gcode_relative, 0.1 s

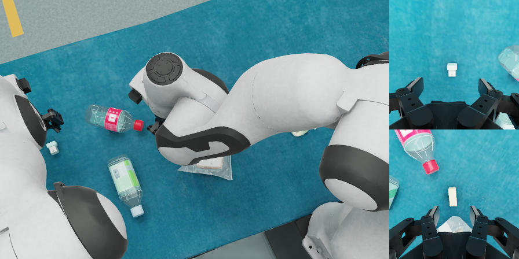R 411 31 99, 2 2 -100, 47 -88 -1, 50. L 501 345 115, 0 0 -100, -1 -100 0, 85. Camera 60 100 1191, 27 -10 -96, -39 -92 -1

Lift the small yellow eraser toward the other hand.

T1 G91 G1 X1.0 Y1.5 Z-1.5 A0.0 B0.0 C1.2 S49.6
T2 G91 G1 X0.3 Y0.3 Z-0.4 A0.0 B0.0 C0.0 S85.0
